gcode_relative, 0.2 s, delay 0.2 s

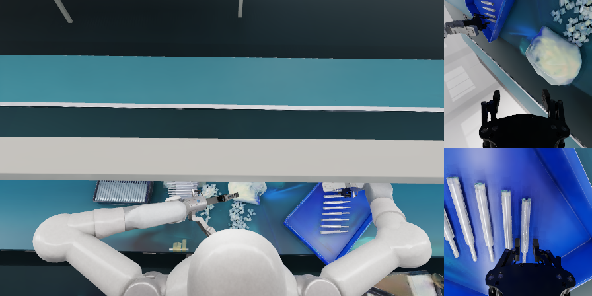R 424 -569 30, 14 1 -99, 99 5 14, 20. L 336 -5 229, 34 -77 -54, 13 61 -78, 68. Camera 67 26 1244, 43 0 -90, 1 -100 0

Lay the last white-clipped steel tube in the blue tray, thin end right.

T1 G91 G1 X0.3 Y0.4 Z11.4 A0.0 B0.2 C0.0 S61.5
T2 G91 G1 X0.0 Y0.0 Z0.0 A0.0 B0.0 C0.0 S69.0
